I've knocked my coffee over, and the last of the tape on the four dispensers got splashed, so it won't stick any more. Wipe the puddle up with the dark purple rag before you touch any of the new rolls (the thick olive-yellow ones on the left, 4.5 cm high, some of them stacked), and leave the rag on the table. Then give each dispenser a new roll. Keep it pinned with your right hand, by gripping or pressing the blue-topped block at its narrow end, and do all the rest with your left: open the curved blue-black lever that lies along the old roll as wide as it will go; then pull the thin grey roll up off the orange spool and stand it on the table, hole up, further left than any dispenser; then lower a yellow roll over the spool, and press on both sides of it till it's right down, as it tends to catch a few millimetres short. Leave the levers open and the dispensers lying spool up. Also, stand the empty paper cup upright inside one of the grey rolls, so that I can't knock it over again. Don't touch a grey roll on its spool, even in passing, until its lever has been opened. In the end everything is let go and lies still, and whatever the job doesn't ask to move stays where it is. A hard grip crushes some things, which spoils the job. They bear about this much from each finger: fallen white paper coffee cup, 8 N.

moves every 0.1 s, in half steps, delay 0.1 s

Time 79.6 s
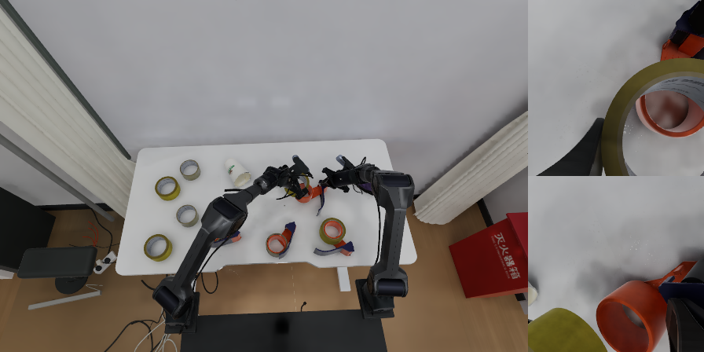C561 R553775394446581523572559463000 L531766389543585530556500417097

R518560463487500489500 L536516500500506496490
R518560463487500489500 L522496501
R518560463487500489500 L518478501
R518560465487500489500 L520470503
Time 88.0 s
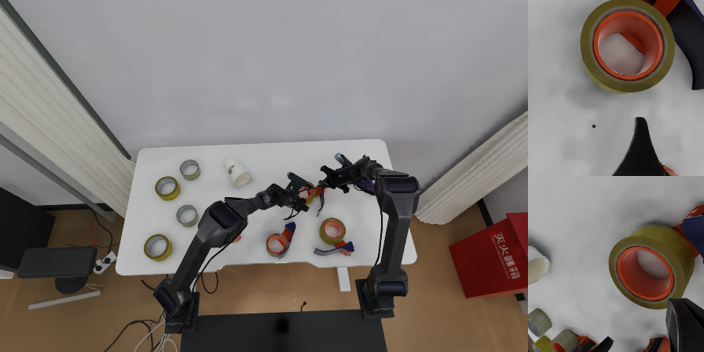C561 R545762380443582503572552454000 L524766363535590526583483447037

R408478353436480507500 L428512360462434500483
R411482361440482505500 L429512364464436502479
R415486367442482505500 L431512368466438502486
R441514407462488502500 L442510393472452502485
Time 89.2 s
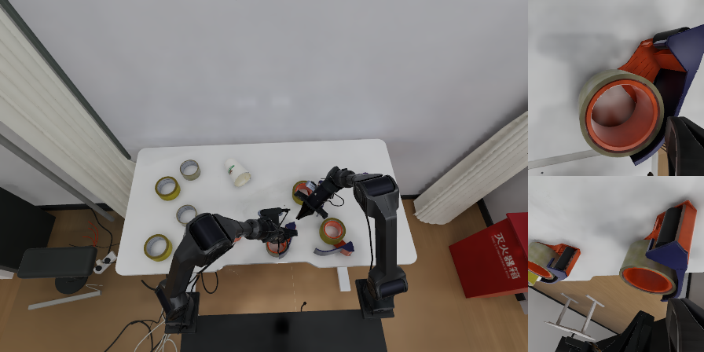C561 R524762350442572461577534446000 L509766332525596516597475503000

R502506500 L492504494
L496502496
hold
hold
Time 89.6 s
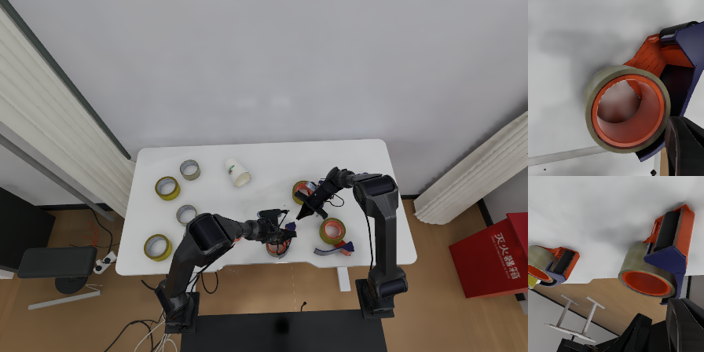C561 R524763350442572461577533446000 L508766331524596515597475503000

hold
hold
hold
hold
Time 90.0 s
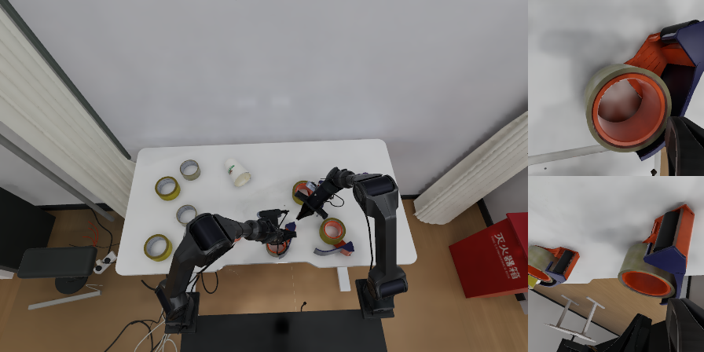C561 R524763350442572461577533446000 L508766331524596515597476503000

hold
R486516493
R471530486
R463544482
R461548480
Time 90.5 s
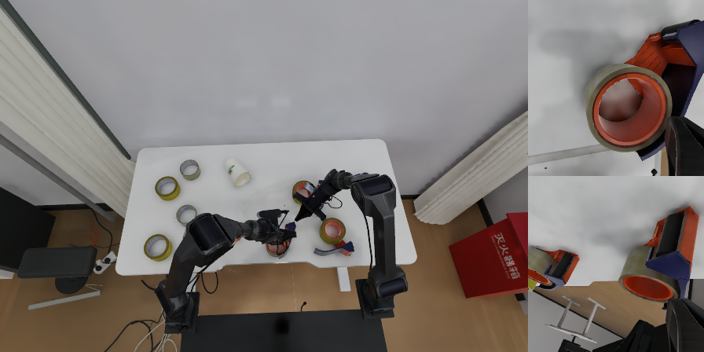C561 R521767349442572461577533446000 L508766331523596515597476503000

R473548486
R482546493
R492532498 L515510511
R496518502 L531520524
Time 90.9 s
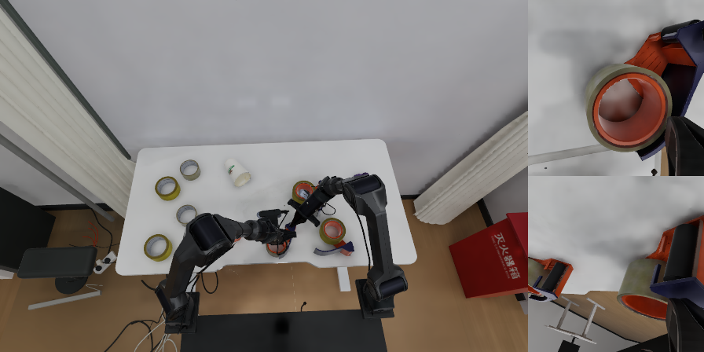C561 R518774346442571461577532445000 L508766331523596515597476503000

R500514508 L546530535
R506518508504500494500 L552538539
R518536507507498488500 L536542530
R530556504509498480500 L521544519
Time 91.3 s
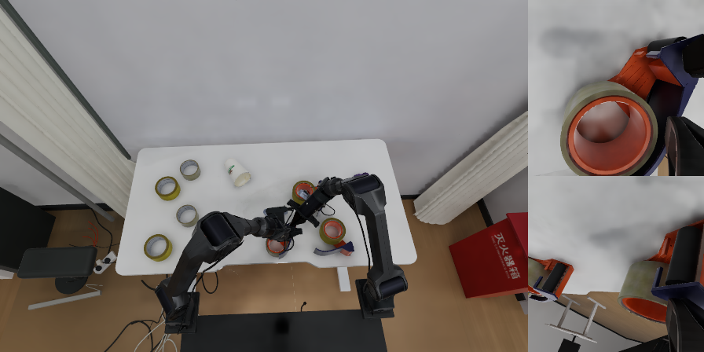C561 R517774346442571461577533445000 L515772336523596515597476503000

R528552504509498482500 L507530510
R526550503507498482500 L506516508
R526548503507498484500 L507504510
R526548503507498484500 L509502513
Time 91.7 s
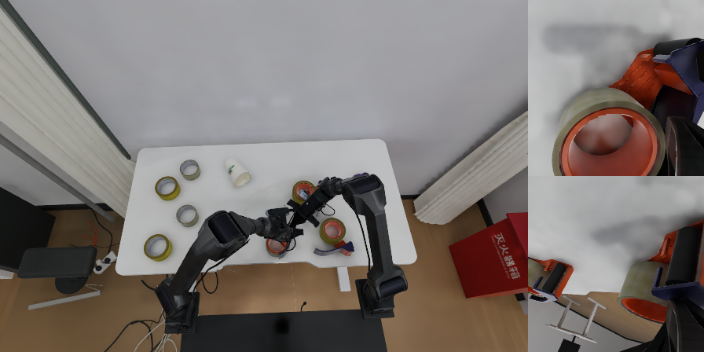C561 R518774346442571461577533446000 L515775335522597514597478503000

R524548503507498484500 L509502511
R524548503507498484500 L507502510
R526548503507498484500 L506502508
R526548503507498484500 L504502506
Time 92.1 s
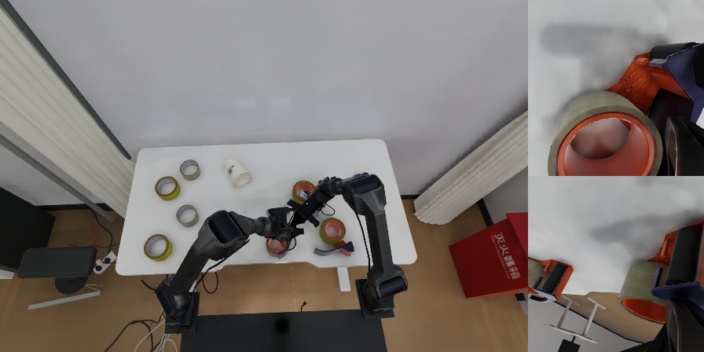C561 R518774346442571461577533446000 L516776336523596515597477503000

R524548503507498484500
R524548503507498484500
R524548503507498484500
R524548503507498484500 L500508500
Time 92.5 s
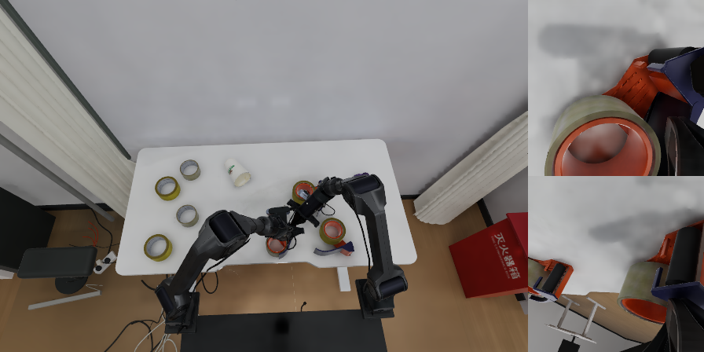C561 R518774346442571461577533446000 L516776337523596515597476503000

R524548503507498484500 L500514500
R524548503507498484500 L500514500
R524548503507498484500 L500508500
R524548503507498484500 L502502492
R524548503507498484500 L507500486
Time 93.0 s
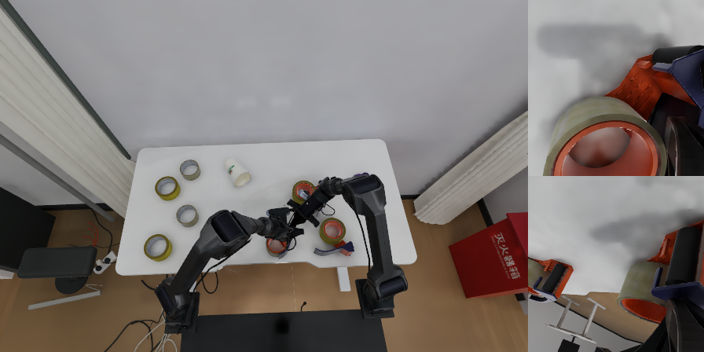C561 R518774346442571461577533446000 L516778337523596515597476503000

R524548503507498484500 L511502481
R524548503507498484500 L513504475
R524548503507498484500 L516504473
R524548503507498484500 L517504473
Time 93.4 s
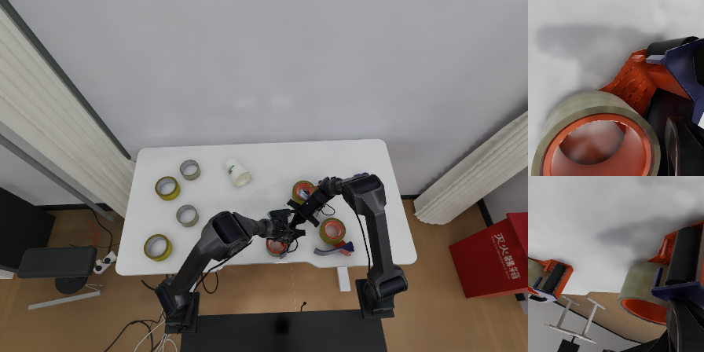C561 R518774347442571461577533446000 L518778335523596515597476504000

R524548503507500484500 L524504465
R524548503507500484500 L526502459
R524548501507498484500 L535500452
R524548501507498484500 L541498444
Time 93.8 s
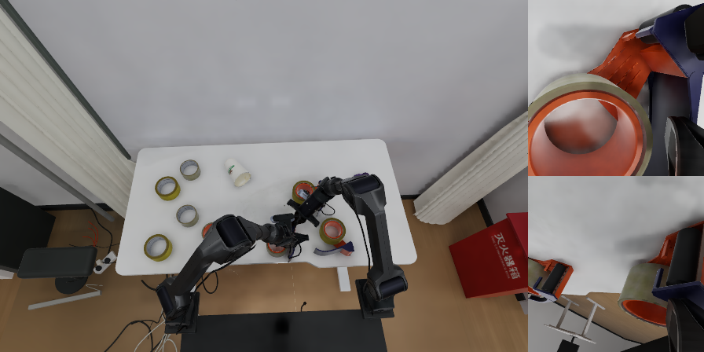C561 R518774347442571461577533446000 L521779329523596515597476504000

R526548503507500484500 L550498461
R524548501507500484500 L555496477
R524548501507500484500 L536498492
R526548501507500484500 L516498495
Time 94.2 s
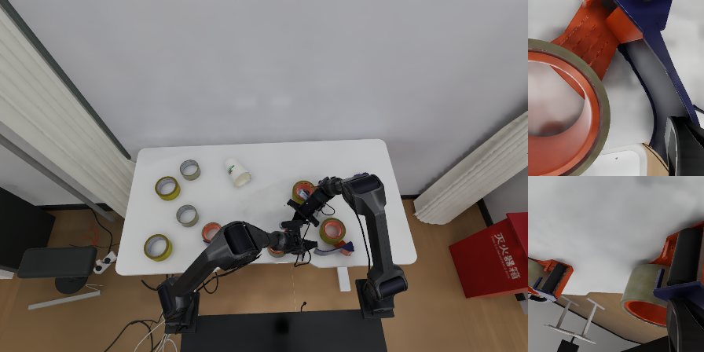C561 R518774347442572461577534446000 L529779325523596515597476503000

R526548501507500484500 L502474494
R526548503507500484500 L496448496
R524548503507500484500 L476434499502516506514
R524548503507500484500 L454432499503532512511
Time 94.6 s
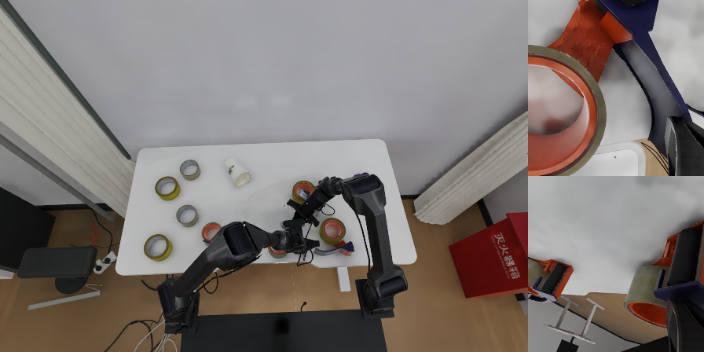C561 R518774347442572461577534446000 L529773325523596515597476502003

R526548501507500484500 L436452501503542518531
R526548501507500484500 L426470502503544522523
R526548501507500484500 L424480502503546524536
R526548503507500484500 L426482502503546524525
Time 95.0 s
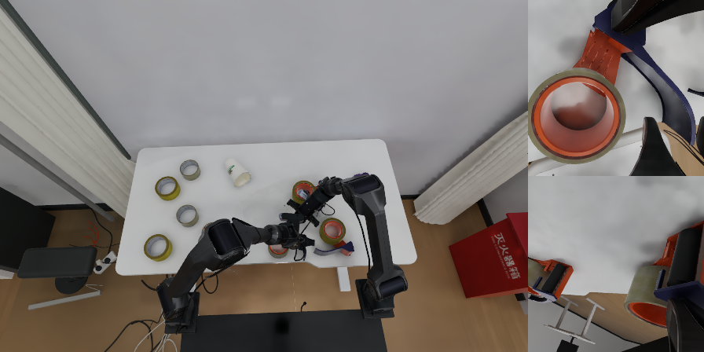C561 R518774347442572461577534446000 L520766327518597513596485478044

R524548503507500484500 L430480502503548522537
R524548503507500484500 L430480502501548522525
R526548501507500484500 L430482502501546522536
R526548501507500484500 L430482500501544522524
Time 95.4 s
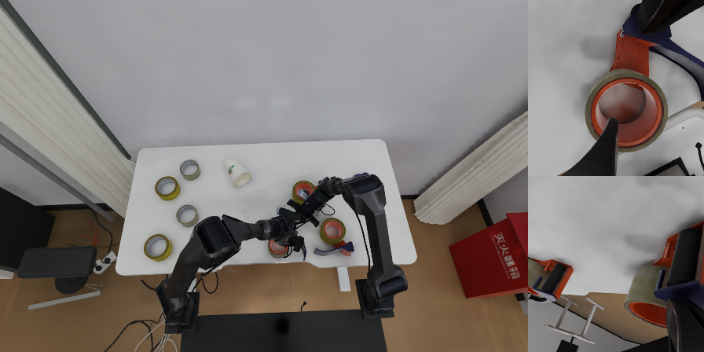C561 R518774347442572461577534446000 L511763329512599511588494453092

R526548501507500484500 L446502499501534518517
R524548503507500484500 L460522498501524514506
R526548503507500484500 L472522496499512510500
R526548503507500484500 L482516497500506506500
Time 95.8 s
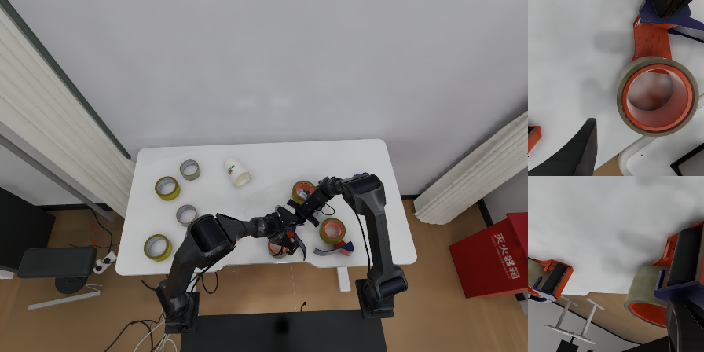C561 R518774347442572461577534446000 L505764329507599509581500441108

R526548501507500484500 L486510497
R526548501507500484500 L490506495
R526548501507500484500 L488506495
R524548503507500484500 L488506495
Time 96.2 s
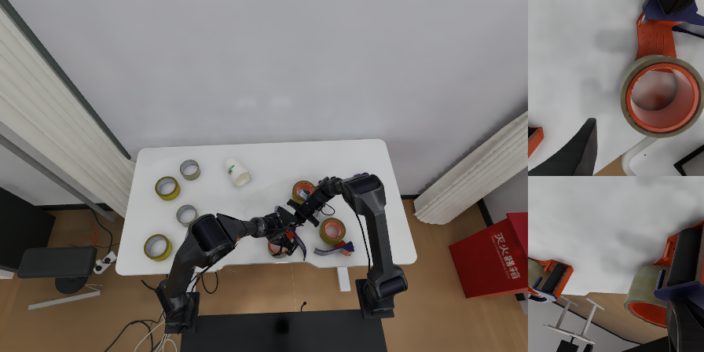C561 R518774347442572461577534446000 L504764329507599509581500441108

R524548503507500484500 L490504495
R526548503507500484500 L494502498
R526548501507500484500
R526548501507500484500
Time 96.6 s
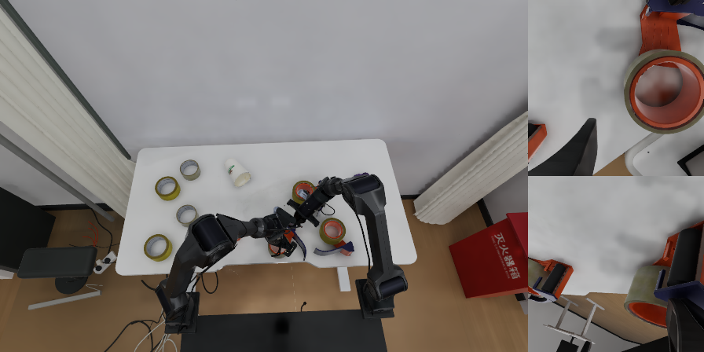C561 R518774347442572461577534446000 L503765329505599509580501440108

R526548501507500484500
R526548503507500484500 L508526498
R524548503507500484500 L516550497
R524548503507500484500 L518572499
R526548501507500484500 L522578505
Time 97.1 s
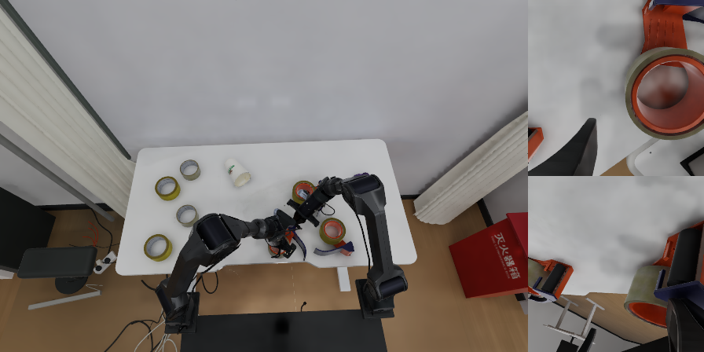C561 R518774347442572461577534446000 L503772328503600508580502439108

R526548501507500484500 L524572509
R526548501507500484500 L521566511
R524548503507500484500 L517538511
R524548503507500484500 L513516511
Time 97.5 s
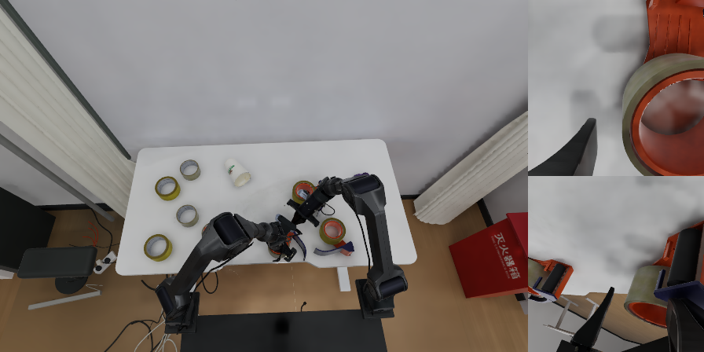C561 R518774347442572461577534446000 L504784328503600508579502439108

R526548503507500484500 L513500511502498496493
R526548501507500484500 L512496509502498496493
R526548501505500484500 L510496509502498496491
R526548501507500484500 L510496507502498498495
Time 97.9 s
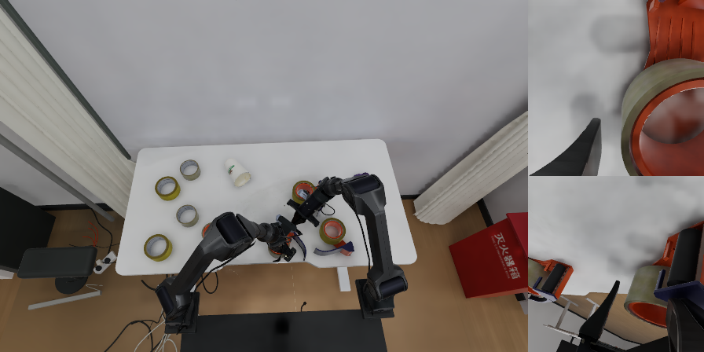C561 R518774347442572461577534446000 L505784328504600508579502439100

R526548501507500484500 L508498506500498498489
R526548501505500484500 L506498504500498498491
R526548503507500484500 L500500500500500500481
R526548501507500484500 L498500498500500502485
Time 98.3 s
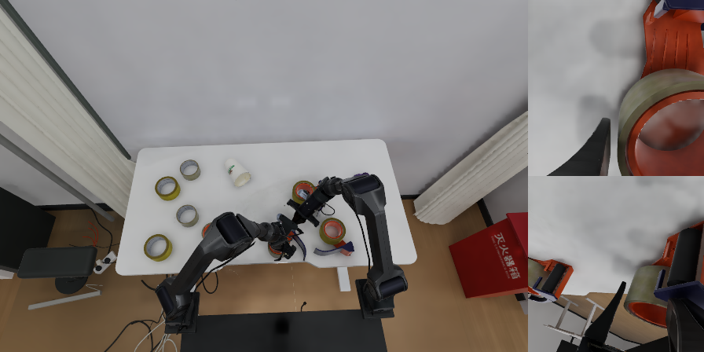C561 R517774347442572461577534446000 L506784329506599509580501439084

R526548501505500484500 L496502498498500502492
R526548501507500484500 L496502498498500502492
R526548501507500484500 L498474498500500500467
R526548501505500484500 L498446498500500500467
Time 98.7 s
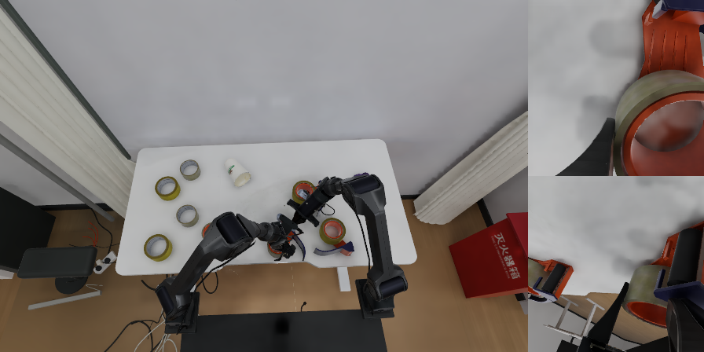C561 R517774347442572461577534446000 L506784329506599509580501439084

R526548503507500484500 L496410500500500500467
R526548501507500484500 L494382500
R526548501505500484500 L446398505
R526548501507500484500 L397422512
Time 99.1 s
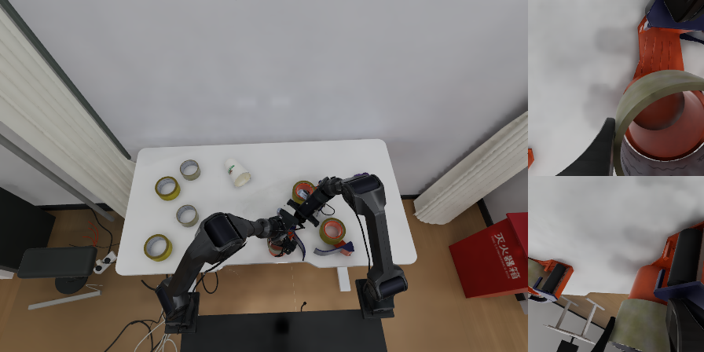C561 R517774347442572461577534446000 L505768331507599510580501439084

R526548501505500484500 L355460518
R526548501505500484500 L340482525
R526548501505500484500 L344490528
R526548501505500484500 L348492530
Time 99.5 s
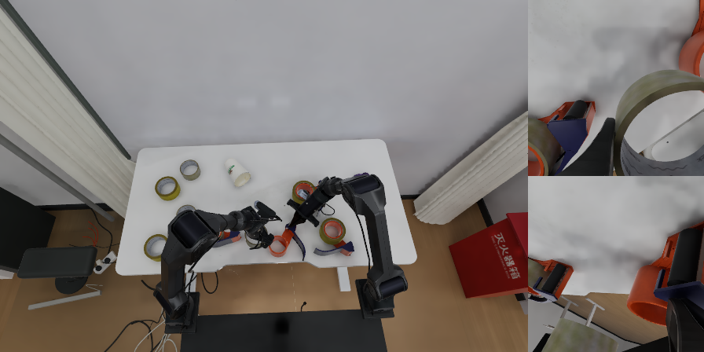C561 R517774347442572461577534446000 L479763335504600508580501441084

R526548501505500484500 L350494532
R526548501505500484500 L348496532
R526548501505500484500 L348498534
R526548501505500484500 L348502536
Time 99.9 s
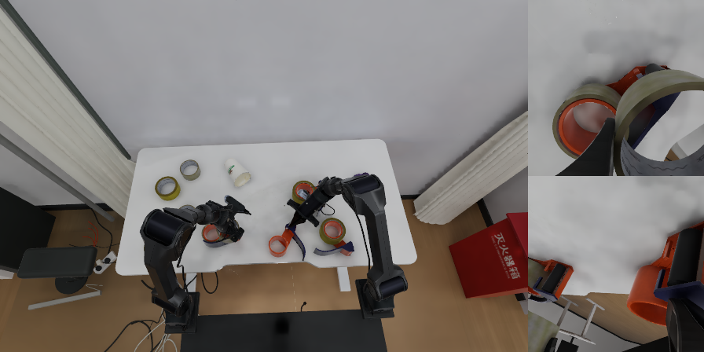C561 R517774347442572461577534446000 L453763340506600507581500441084

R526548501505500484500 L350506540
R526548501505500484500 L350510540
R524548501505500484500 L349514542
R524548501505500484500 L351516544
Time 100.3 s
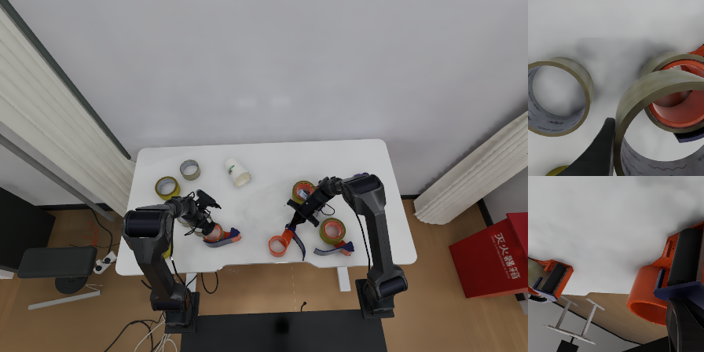C561 R517774347442572461577534446000 L427764347507599509580500441084

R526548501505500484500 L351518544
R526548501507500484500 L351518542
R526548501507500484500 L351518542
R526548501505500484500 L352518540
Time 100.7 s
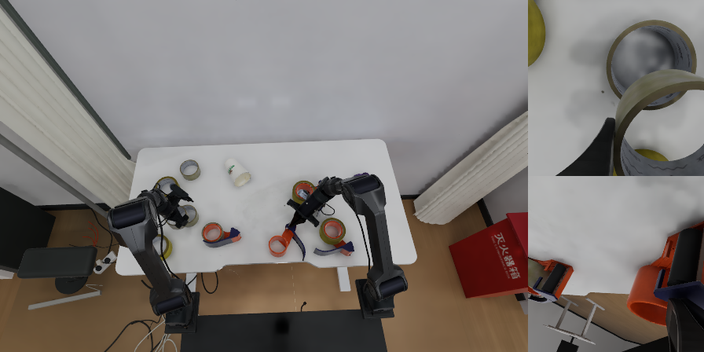C561 R517774347442572461577534446000 L401768355507599510580501440084

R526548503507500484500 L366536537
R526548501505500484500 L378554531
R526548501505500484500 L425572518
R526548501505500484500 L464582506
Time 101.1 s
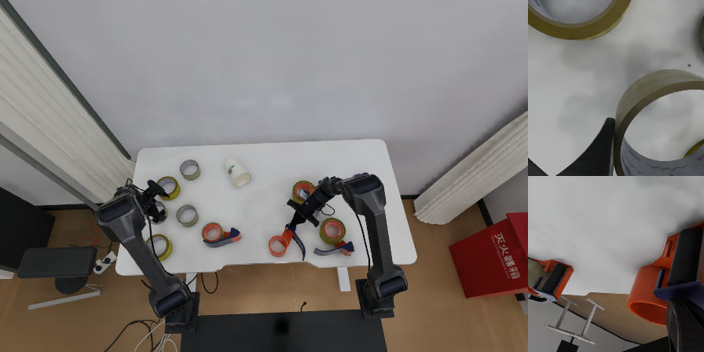C561 R517774347442572461577534446000 L380776361507599510580500441084

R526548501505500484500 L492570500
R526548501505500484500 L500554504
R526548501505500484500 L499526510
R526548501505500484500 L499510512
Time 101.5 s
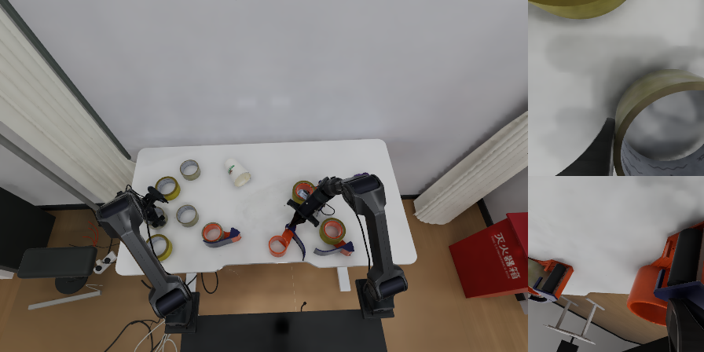C561 R517774347442572461577534446000 L379785360509599508580498439084

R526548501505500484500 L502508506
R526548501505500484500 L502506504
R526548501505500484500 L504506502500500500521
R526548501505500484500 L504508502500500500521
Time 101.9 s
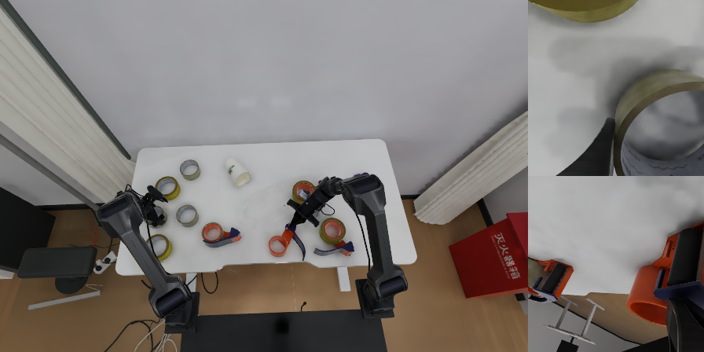C561 R517774347442572461577534446000 L379785360508599508580498440086

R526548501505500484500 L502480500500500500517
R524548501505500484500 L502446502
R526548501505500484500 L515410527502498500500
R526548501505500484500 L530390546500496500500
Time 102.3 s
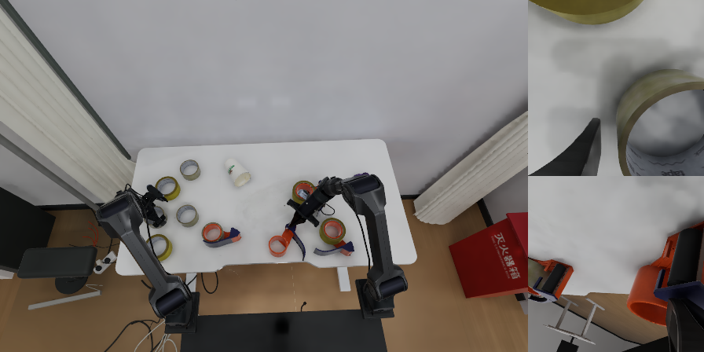C561 R517774347442572461577534446000 L378781362508599510580500440103

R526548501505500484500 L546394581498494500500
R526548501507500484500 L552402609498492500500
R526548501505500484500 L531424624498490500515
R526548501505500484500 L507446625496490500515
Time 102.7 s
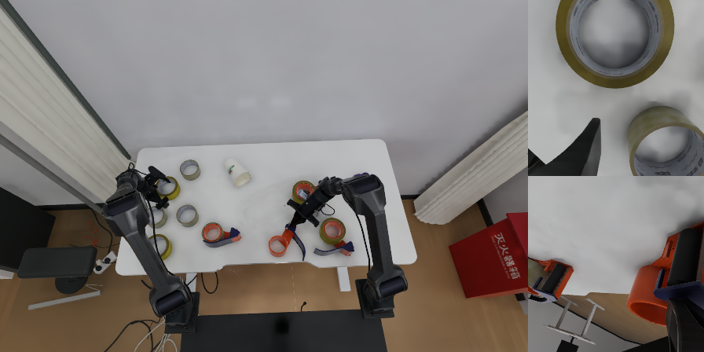C561 R517774347442572461577534446000 L385766380507599512582501442110

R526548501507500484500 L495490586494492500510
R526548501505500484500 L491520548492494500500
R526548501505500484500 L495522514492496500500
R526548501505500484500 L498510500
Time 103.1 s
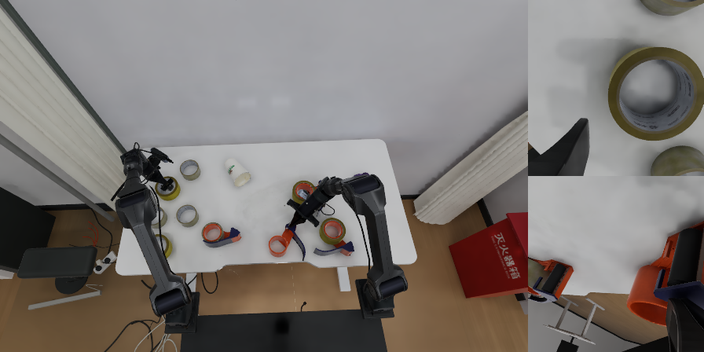C561 R517774347442572461577534446000 L384768393508599510583499445119

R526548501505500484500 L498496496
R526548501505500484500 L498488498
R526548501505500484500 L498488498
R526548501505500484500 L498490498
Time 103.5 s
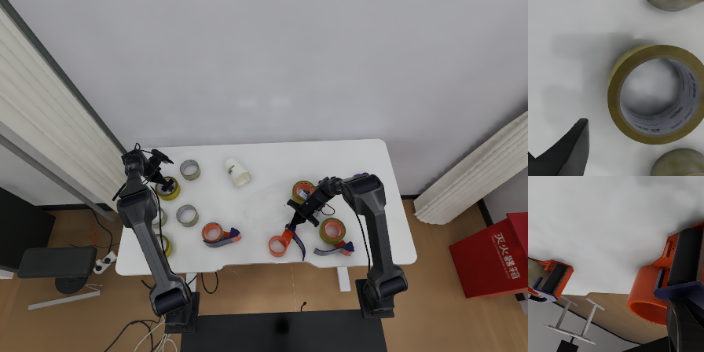C561 R517774347442572461577534446000 L384768392508599509584498445119

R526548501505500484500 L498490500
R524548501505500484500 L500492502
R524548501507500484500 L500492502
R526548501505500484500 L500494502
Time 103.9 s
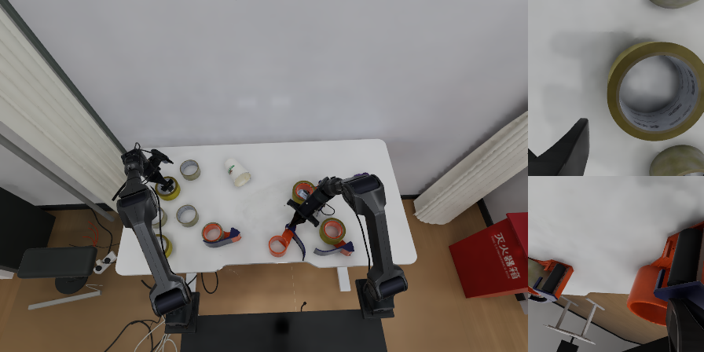C561 R517774347442572461577534446000 L384767392507599508584498446119

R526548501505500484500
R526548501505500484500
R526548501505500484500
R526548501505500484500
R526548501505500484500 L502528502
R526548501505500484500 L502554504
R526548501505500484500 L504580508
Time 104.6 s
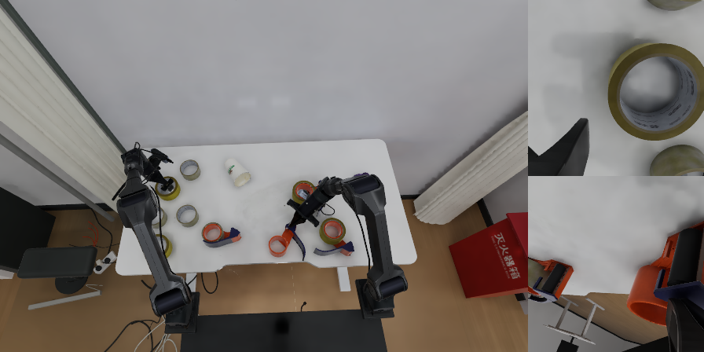C561 R517774347442572461577534446000 L384769392507599508584498445119

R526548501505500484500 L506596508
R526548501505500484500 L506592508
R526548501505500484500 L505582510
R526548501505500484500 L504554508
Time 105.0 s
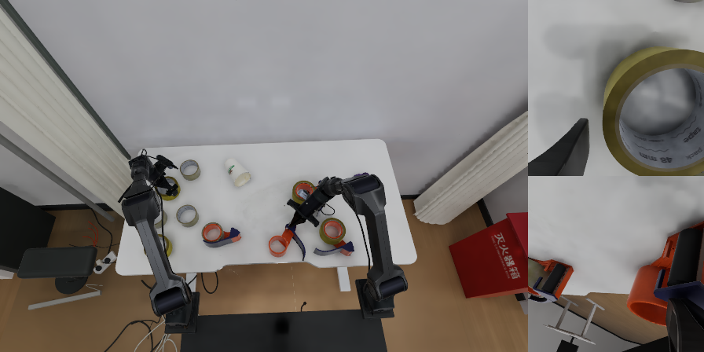C561 R517774347442572461577534446000 L385783392507599507584498445119

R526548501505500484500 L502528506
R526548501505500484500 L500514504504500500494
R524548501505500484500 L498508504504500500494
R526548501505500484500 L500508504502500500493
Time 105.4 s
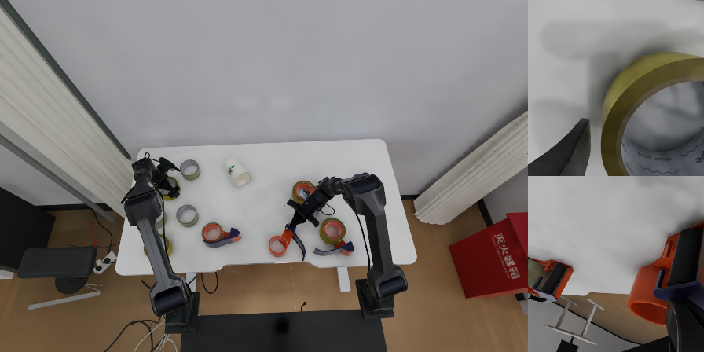C561 R517774347442572461577534446000 L385785393507599508584499445114

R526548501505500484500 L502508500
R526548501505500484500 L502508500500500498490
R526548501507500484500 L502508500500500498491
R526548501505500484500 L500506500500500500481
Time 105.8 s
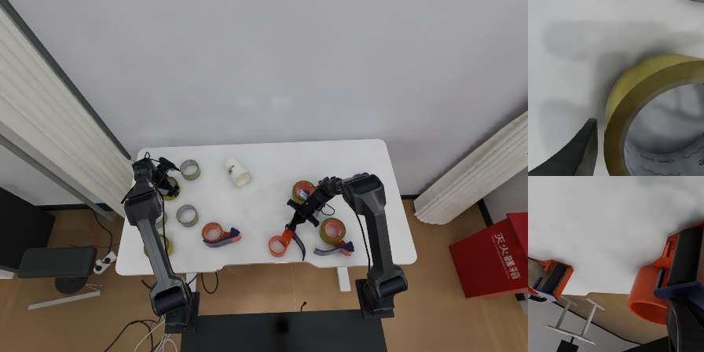C561 R517774347442572461577534446000 L386786393507599508584498445103

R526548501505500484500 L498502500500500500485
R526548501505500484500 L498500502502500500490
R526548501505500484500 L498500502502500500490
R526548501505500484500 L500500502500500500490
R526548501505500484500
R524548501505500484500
